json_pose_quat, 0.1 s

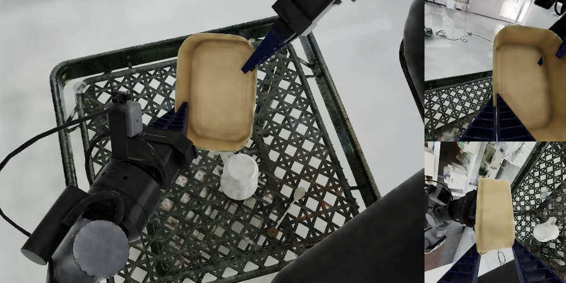R 367 -84 350, 6 83 -56, 31 -55 -78, 45. L 393 22 292, 52 -82 -22, -75 -57 33, 4. Camera 80 183 958, 33 -23 -92, -57 -82 0
{"right": {"position": [0.367, -0.084, 0.350], "rotation": [0.459, -0.874, -0.124, -0.098], "gripper": 0.045}, "left": {"position": [0.393, 0.022, 0.292], "rotation": [0.391, 0.739, -0.253, 0.486], "gripper": 0.004}}

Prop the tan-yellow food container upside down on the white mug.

{"right": {"position": [0.367, -0.083, 0.351], "gripper": 0.030}, "left": {"position": [0.393, 0.022, 0.293], "rotation": [0.393, 0.742, -0.250, 0.483], "gripper": 0.020}}
